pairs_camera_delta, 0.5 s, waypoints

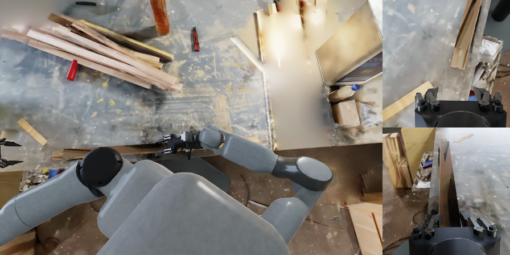R -165 94 923, -81 20 55, -6 -97 25, 40. L -732 112 809, 20 18 96, 33 91 -24, 72. Camera 972, 0 -25 -97

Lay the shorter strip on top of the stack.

R: position x=-2 y=+0 z=-3 rotation rx=+0.1 ry=-0.2 rz=+0.2 grip=+24 | L: position x=+0 y=+0 z=+0 rotation rx=+0.0 ry=+0.0 rz=+0.1 grip=+1
